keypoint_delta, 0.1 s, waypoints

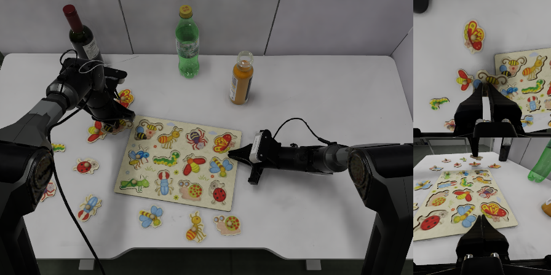R 80 830 350, -85 46 24, 28 0 96, 0. L -233 781 420, 3 100 3, 96 -2 -28, 11. Camera 847, 1 90 43, 100 -1 0

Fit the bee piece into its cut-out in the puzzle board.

R502503498504507501505508501 L553502501479501504499499490
